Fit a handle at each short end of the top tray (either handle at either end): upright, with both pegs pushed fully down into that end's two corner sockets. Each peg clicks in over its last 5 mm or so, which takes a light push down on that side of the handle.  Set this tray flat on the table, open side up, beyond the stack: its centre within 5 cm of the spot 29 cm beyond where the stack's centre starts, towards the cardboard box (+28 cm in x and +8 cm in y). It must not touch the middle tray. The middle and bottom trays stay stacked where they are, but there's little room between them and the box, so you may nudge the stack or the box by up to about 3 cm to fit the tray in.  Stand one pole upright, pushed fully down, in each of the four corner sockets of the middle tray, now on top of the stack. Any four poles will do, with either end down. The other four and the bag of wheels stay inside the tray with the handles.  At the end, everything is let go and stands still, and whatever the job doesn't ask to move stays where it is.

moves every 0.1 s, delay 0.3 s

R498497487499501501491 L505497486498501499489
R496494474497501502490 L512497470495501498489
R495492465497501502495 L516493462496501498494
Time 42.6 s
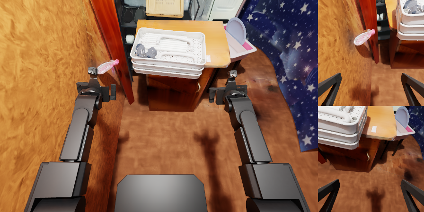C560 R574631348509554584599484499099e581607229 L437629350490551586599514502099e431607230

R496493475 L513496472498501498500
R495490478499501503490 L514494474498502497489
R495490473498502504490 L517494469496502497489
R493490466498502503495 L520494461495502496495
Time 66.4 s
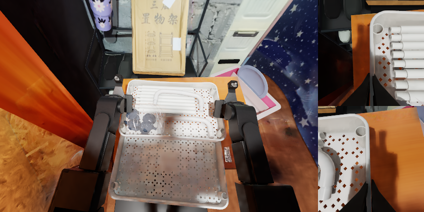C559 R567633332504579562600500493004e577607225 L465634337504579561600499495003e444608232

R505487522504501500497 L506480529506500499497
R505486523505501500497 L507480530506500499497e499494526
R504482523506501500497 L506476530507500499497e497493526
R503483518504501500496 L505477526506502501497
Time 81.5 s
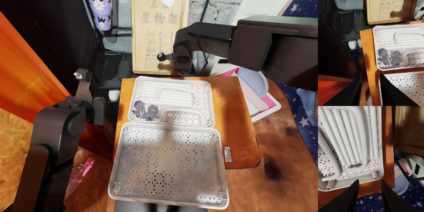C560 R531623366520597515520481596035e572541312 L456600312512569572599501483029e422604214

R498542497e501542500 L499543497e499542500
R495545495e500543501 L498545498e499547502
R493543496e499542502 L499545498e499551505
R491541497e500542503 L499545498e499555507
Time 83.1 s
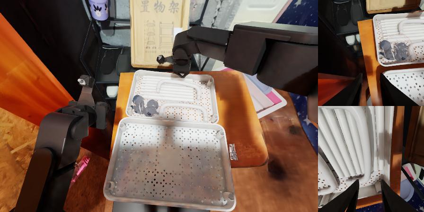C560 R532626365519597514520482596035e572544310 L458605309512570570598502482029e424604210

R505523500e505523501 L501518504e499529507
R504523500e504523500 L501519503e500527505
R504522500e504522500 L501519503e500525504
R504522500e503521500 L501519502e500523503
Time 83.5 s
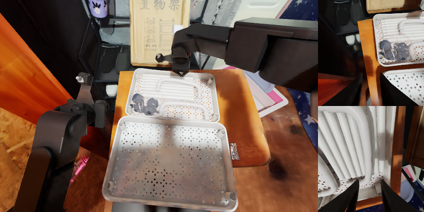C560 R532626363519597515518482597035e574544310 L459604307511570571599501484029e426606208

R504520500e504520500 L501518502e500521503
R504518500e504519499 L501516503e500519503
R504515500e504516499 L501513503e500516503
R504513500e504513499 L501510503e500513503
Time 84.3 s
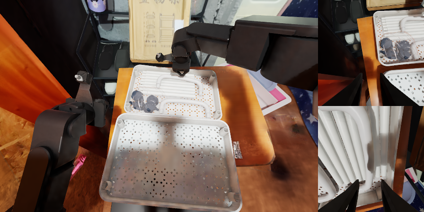C559 R528622368520597515517482597035e570539315 L455600312510570571599501484029e422602214

R504503499
R504503499 L501501501
R504504499 L501502501
R503502500 L501501501
R501502500
R499502499
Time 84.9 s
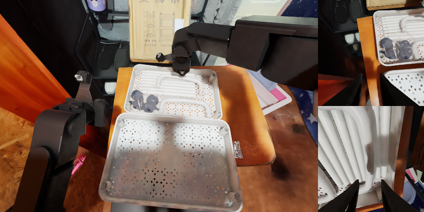C560 R530622364520597515518482597035e571540311 L457600308510570571599501484029e424603210

R500502499
R499503499
R500503499
R501503499
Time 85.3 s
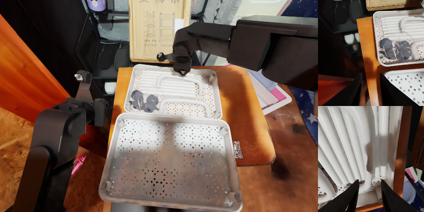C560 R530622365520597515518481597035e572540311 L457600309511569571599501484029e424603210

R500502500
R500502500
hold
R501510500502500502500
R501519500503500505500
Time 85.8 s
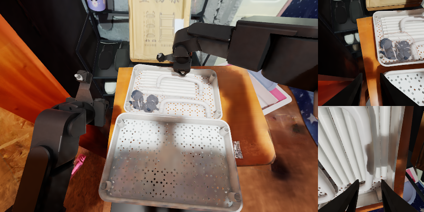C560 R530622364520597515518482597035e572541311 L457600309511569571599501484029e424603210

R503517497500500504500
R505514498
R502511504
R503513504
R501514501
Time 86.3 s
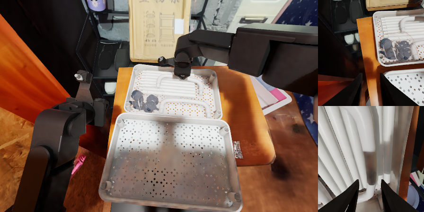C560 R530628364514597517519480596035e573543310 L457600309511569571599501484029e424603210

R496512499
R492510499
R491510499
R492509499
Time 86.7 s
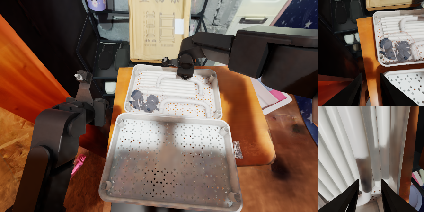C560 R535631366515597517522480596035e573544310 L457600309511569571599501484029e424603210

R493506498
R492504499
R492504499500498499493
R492505499500498499493
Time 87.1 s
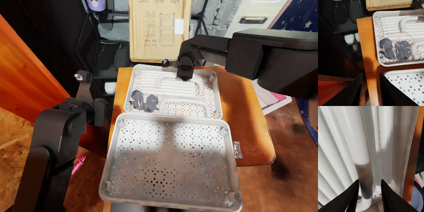C560 R535634366515597517521480596035e571545310 L457600309511569571599501484029e424603210

R491505499500498500496
R491504498
R492503498500498499472
R491503498500498499472
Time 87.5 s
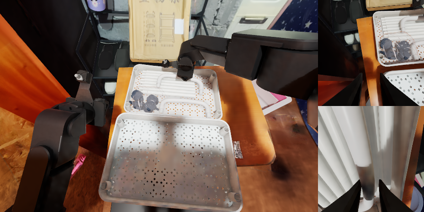C560 R535634367515597517521480596028e571545310 L457600309511569571599501484029e424603210

R491503498500498500482
R491502498500498500483
R493503498500499500483
R493503498
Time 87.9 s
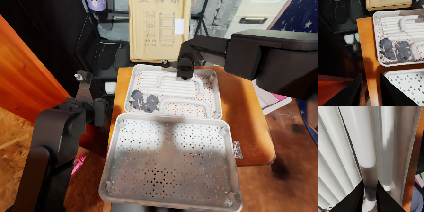C560 R535634367515597518521479596018e570546310 L457600309511569571599501484029e424603210

R494502498
R495503498
R497502498
R497502498
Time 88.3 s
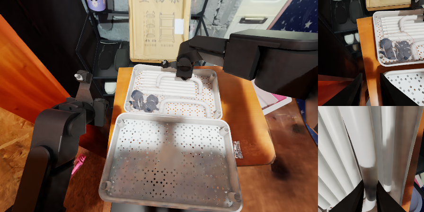C560 R534634367516597518520479596018e570546310 L457600309511569571599501484029e424603210

R498502498
R498503498
R498502498
R498502498
R499502499
R500502499
R500502500
R500502500
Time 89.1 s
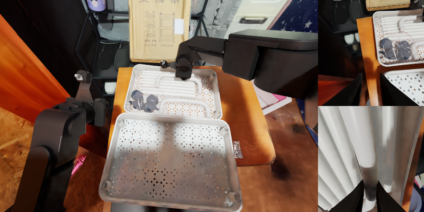C560 R533634367516597518520479596018e569546310 L457600309511569571599501484029e424603210

R500502500
R501502500
R501502500
R501502500
R501502500
R501502500
hold
R499479497502497502490
R499456494505494504490
R495442495509490508490
R498435505514491509490
R489446505516489509490
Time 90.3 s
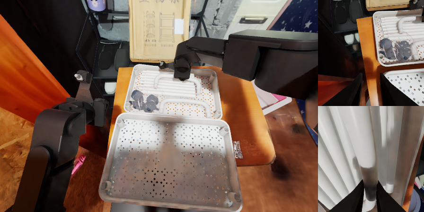C560 R528632361512598518514480597018e573544309 L457600309511569571599501484029e424603210

R479460499515486510490
R480468498514487510490
R485470500514489509490
R488471501514490509490
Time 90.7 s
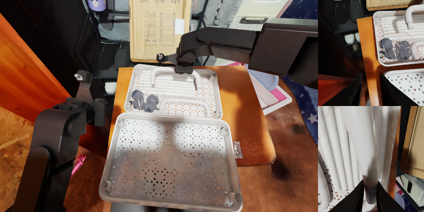C560 R524616361498594534504466594018e586539308 L457600309511569571599501484029e424603210

R486472500513490509490
R486472500513490509490
R487474500514490509490
R488476500513490509490
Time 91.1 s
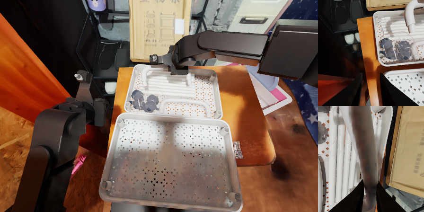C560 R512607358475583549492448585018e590538306 L457600309511569571599501484029e424603210

R489478499513490509490
R489478502514491508490
R490482501512491508490
R490485503512490508490
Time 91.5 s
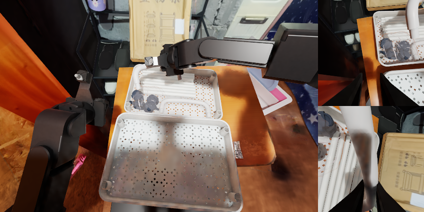C560 R501600355454568557486431571018e592539305 L457600309511569571599501484029e424603210

R490486505513491508490
R490490506513491507490
R489493505512491507490
R490495509513492507490
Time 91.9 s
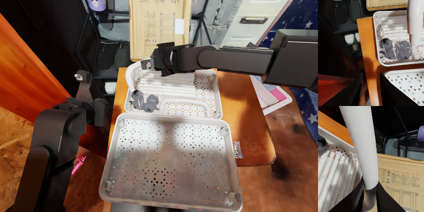C560 R493594354437553557485420558018e593542305 L457600309511569571599501484029e424603210

R486495509513490508490
R484497508512490507490
R486498511513491507490
R487498512513491507490
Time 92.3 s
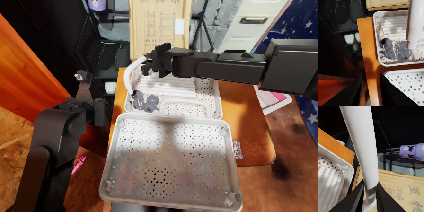C560 R485591353420531551489408538018e591546304 L457600309511569571599501484029e424603210

R487500513513492507490
R487499513513492507490
R486500514512492507490
R488505515511493506490
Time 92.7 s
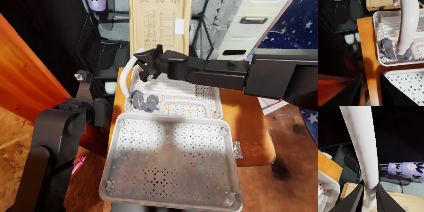C560 R478590352410513541496403522018e584551304 L457600309511569571599501484029e424603210

R492510516510496505490
R498509517507499503490
R505507518504503500490
R507503516503504500490
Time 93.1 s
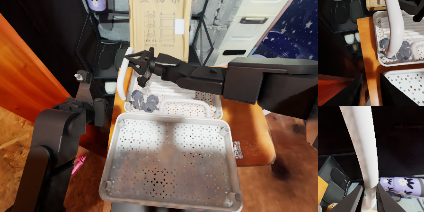C560 R470592351403497526505400507018e574557304 L457600309511569571599501484029e424603210

R506501513502503500490
R504502510
R503500509
R504500510
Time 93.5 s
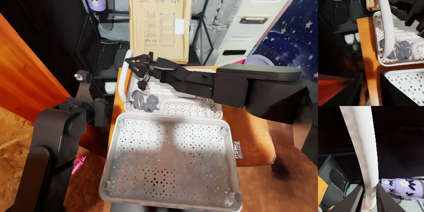C560 R469598353403495525506400504018e569562303 L457600309511569571599501484029e424603210

R504501510
R504499510
R504495510
R504493510
